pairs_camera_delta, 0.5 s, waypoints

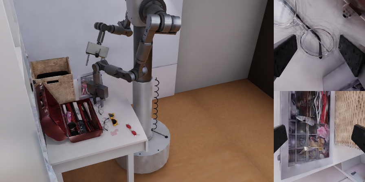R -349 -201 2237, -29 95 11, -89 -22 -39, 94. L -288 98 2118, -1 83 56, -84 -31 45, 60. Base. Camera 1303, 0 -83 -56

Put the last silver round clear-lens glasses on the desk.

R: position x=+0 y=+0 z=+0 rotation rx=-0.1 ry=-0.1 rz=+0.1 | L: position x=-3 y=-34 z=-43 rotation rx=+0.3 ry=+0.5 rz=+0.2 grip=-2
